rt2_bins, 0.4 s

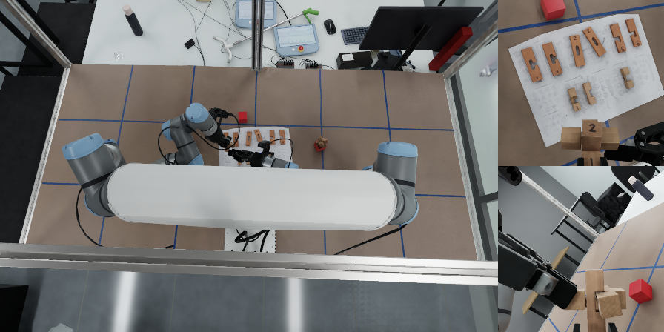R 320 99 276, 36 90 -24, 49 -40 -77, 29. L 345 138 314, -4 -26 -96, -28 -92 26, 18. Camera -181 -4 1635, 30 1 -95, 3 -100 -1

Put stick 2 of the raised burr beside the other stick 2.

0 130 132 127 128 128 128 173 128 128 128 128 128 128 254
